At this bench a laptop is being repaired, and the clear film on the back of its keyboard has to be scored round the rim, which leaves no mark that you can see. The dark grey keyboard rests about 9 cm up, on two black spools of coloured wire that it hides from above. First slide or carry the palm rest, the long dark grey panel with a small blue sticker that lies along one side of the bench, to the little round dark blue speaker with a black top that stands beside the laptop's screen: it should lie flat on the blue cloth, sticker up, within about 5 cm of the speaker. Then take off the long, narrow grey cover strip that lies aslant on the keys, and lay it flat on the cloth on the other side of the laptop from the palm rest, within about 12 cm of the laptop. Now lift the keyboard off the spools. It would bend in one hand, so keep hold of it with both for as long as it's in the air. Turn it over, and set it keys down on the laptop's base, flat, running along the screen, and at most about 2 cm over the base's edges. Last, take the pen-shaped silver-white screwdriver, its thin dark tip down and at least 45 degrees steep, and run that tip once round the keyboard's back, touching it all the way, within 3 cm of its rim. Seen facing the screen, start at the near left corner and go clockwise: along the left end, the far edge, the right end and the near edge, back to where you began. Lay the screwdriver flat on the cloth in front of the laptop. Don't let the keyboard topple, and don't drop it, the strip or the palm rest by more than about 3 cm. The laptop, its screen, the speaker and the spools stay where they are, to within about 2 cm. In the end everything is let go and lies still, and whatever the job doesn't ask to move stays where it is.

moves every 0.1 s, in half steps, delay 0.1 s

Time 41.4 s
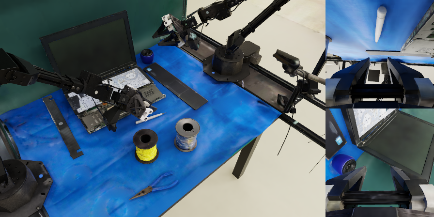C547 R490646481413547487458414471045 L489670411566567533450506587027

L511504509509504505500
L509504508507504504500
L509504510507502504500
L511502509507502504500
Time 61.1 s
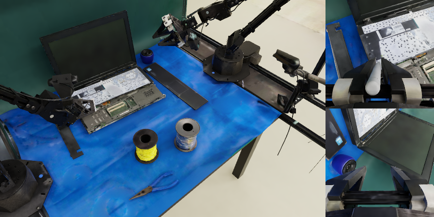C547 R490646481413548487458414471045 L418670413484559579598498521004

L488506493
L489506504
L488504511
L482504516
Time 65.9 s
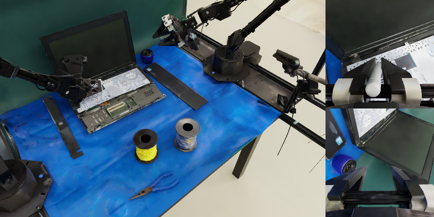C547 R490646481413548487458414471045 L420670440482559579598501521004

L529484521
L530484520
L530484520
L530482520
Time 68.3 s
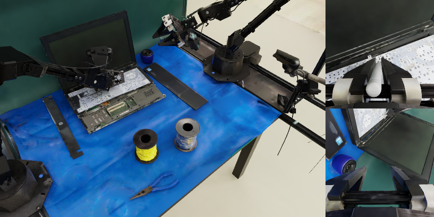C547 R490646481413548487458414471045 L439670452482559578598502521004

L530472520
L530472520
L529472519505502497496
L527472520505502497496
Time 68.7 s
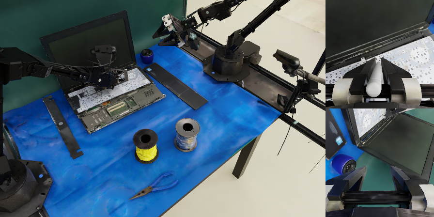C547 R490646481413548487458414471045 L443670454482560578598502521004

L530472520505502497496
L529470521505502497496
L532472521505500497496
L532470521505500497496
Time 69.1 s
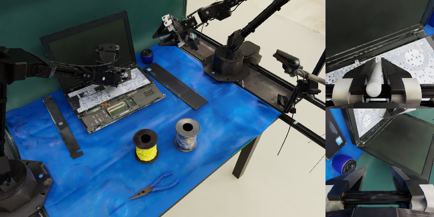C547 R490646481413548487458414471045 L446670456482560578598502521004

L532470521505502497496
L530470520505502497496
L530470520505502497496
L532468521507502495496
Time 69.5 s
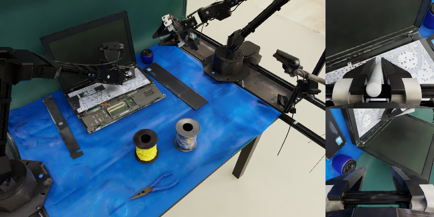C547 R490646481413548487458414471045 L449670458482560578598502521004

L532468521507502495496
L529468519505502497496
L529466519505502497496
L529468519505502497496
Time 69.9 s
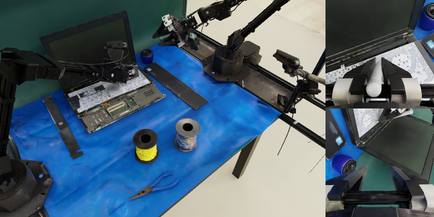C547 R490646481413548487458414471045 L452670460482560578598502521004

L533466520507502495496
L532466521505502497496
L533464520507502495496
L533464520508502496496
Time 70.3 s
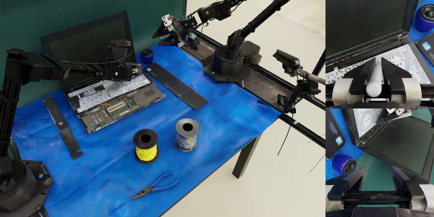C547 R490646481413548487458414471045 L455670463482560578598502521004

L532464521508502496496
L532464521505502497496
L533464520505502497496
L532462521507502495496
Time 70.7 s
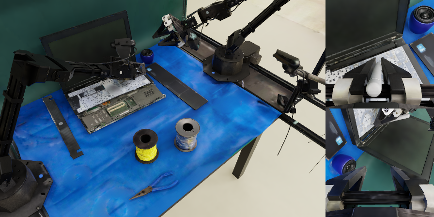C547 R490646481413548487458414471045 L458670465481560578598503522004

L529464519507502495496
L530462517507504495496
L529462519507502495497
L533460520507502495496
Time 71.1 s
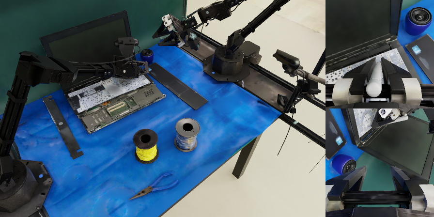C547 R490646481413548487458414471045 L461670466482560578598502521004

L533462520507502495496
L533462520507502495496
L535458521507504495496
L533458522507502495496
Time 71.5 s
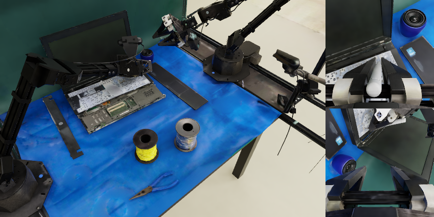C547 R490646481413548487458414471045 L465670469482560578598502521004

L533458520507502495496
L527458517508502496496
L528460516507504495496
L532456518507502495497
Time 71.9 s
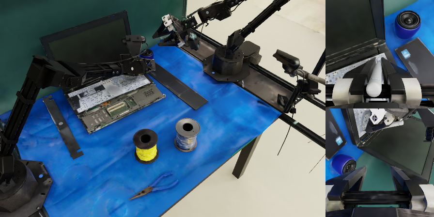C547 R490646481413548487458414471045 L468670471481560578598503521004

L534456518507502495496
L534456518507502495496
L534456518508504494496
L527456515508504494496
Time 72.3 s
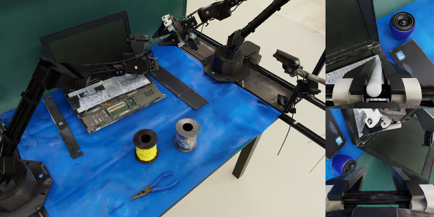C547 R490646481413548487458414471045 L471670472481560578598503522004

L523454504508502496496
L522452495507502495497
L525452489507502495496
L526450488508504494497
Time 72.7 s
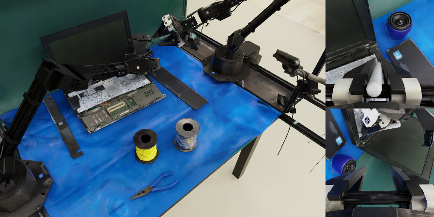C547 R490646481413548487458414471045 L472670472481560577598503522004

L528450485508504494496
L529450480508504494496
L533452476506504492497
L535452474505504494496
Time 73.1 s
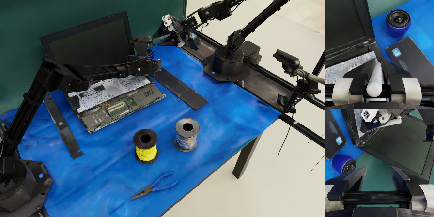C547 R490646481413548487458414471045 L474670469481560578598503522004

L533450476505504494497
L528450482508504494496
L527448483508504494496
L528448482506504492496
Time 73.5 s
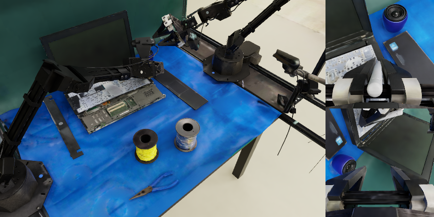C547 R490646481413548487458414471045 L475670467481560578598504521004

L531450479506502492496
L532448477506502492496
L532448477506504492496
L532450477506504492496
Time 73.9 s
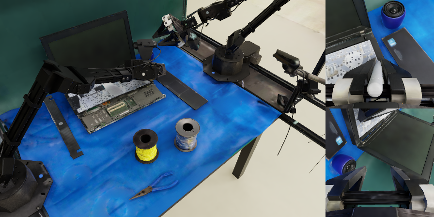C547 R490646481413548487458414471045 L477670464480560578598504522004

L528448479506504492496
L529448477506504492496
L530450476506504492496
L529450477506502492496
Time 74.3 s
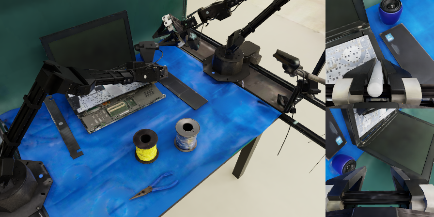C547 R490646481413548487458414471045 L480670460481560578598504521004

L529450477506502492496
L531450479506502492496
L531450479506504492496
L529450477506504492496
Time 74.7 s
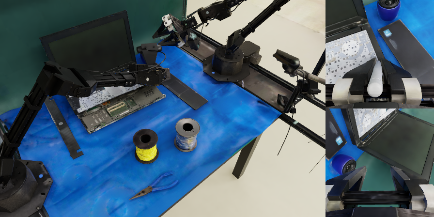C547 R490646481413548487458414471045 L482670457480559578598504522004

L525452482506504492496
L516452487506504492496
L505452491506502492496
L495452493505502491496
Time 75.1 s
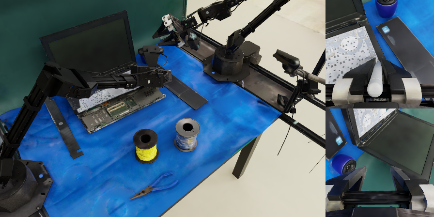C547 R490646481413548487458414471045 L483670454481559578598504521004

L491454495505502491496
L486454498506502492496
L492456501505502494496
L489456501505500494496
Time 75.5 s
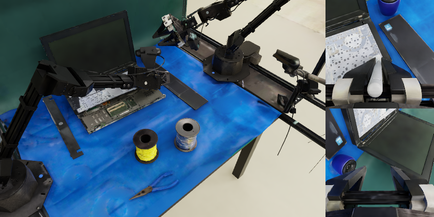C547 R490646481413548487458414471045 L481670452482559578598503520004

L486456501505500494496
L480456499506500492496
L479458501505500494496
L479458501505500494496
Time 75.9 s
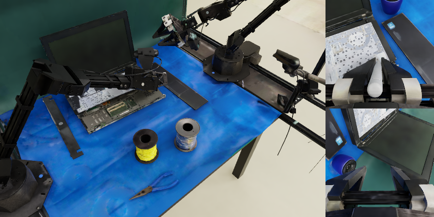C547 R490646481413548487458414471045 L478670450483560578598503519004

L477458502505498494496
L476460501506498492496
L478460505506498492496
L481460505505498494496
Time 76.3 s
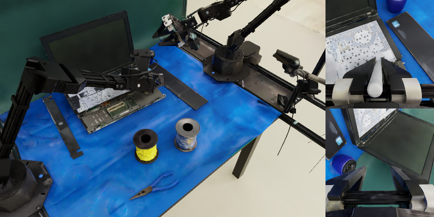C547 R490646481413548487458414471045 L475670448483559579598503519004

L479462503505498494496
L477462499505498494496
L476462498505498494496
L476464498505500494496
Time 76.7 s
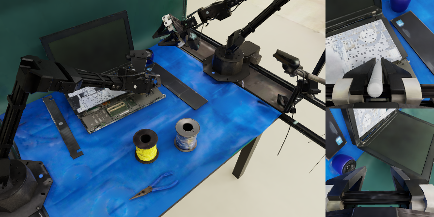C547 R490646481413548487458414471045 L472670447482559578598503520004

L477464499505500494496
L477464499505500494496
L477466499505498494496
L477466499505498494496
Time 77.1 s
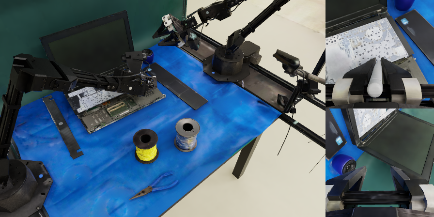C547 R490646481413548487458414471045 L469670445483559579598503519004

L479466501504498495496
L480466499505500497496
L478468498505498494496
L478468498505498494496
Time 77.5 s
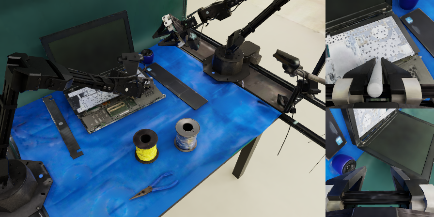C547 R490646481413548487458414471045 L466670443483559579598503519004

L477470496504498495496
L477470496504500495496
L477470496504500495496
L477472496505498494496
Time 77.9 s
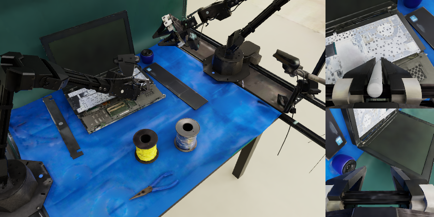C547 R490646481413548487458414471045 L463670441483559579598503519004

L477472496505498494496
L478472495504498495496
L480472499
L480472499504500495496
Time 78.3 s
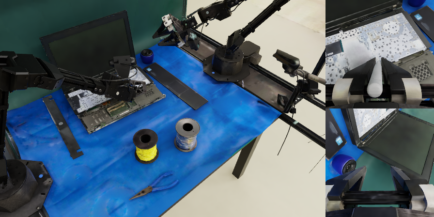C547 R490646481413548487458414471045 L459670438483559579598503519004

L477476496504498495496
L477476496505498494496
L477476496504498495496
L475478495
